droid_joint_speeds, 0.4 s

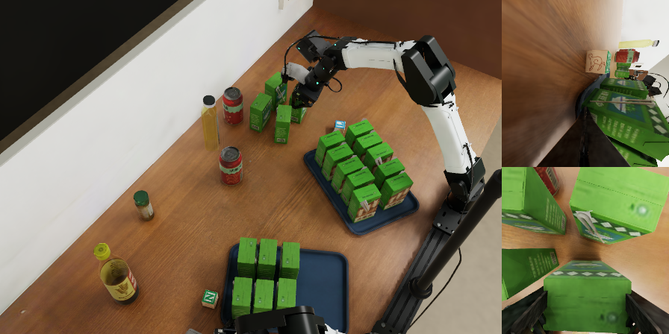R joints -9 128 101 -39 -10 -18, 526 -298 73, 41 9 -91, 20 -98 0, 57. L joints 44 128 64 -50 60 28, 301 339 19, 46 -76 -46, 23 -40 89, 0. Camera 78 580 1101, 33 -47 -82, -82 -58 0

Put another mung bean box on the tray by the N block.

[-0.02, -0.15, 0.07, -0.12, -0.01, -0.03, 0.66, 0.00, 0.00, 0.00, 0.00, 0.00, 0.00, 1.00]
